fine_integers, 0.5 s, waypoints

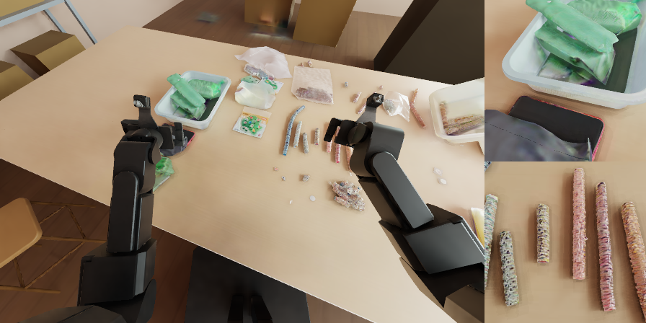R 544 -304 166, 65 -21 -73, -32 -95 -1, 99. L 561 265 196, 91 8 -41, 4 -99 -12, 99. Base. Camera 218 25 562, 50 0 -86, -1 -100 0
54446,-30420,16552,27802,-4671,11116,9877,56089,26492,19646,-25410,545,-16299,9894,0,0,0

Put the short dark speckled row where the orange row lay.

54399,-30656,16723,27802,-4671,11116,10000,56095,26457,19604,-25502,522,-16252,9894,0,0,0
